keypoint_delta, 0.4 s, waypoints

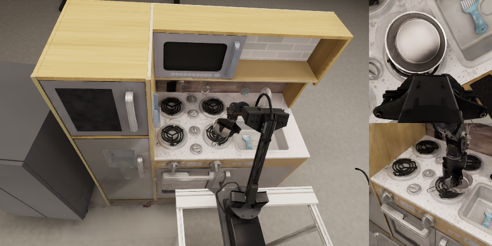R 239 790 537, -1 100 1, 88 1 -48, 32. Camera 940, 6 81 58, 100 -8 0

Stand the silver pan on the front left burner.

R468515493497501496505499492
